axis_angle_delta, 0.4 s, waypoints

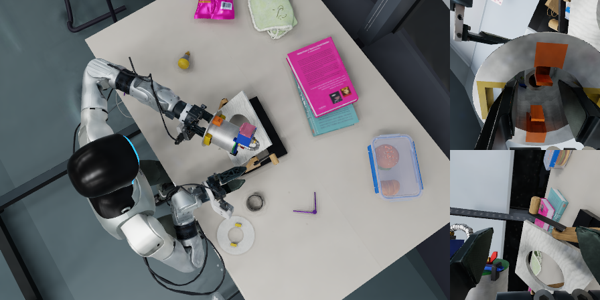R 291 -134 198, 99 -13 -6, -7 -14 -99, 83. L 294 -6 248, 47 -88 -5, 79 44 -43, 40. Camera 157 -260 1229, 12 20 -97, 85 -53 0

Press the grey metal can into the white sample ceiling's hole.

right position: 1.6 -3.1 1.7; rotation: -0.16 -0.38 0.91 9.4; gripper: 8.3
left position: -0.5 -0.1 2.0; rotation: 0.00 0.83 0.56 18.1; gripper: 6.0
